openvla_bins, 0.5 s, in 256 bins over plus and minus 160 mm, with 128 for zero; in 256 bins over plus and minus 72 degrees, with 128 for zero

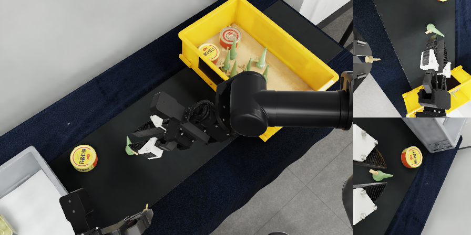R -115 65 1119, -64 17 75, 28 -85 44, 32. L -74 219 898, 37 -18 91, 83 -37 -41, 11. Camera 1117, 0 -45 -89

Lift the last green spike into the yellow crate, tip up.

112 133 146 128 128 128 86 127 128 128 128 128 128 0
